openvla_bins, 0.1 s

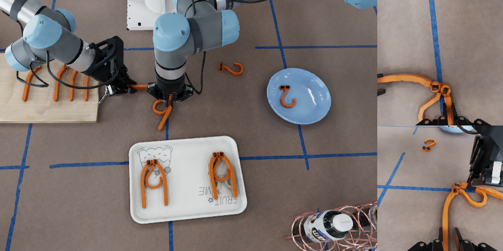R -174 -119 919, 53 31 79, 8 91 -41, 24. L -55 -70 905, -5 42 91, 100 7 2, 10. Camera 814, 6 -42 -91

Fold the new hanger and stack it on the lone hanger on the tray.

128 128 128 128 128 128 70 122 126 129 126 143 161 1
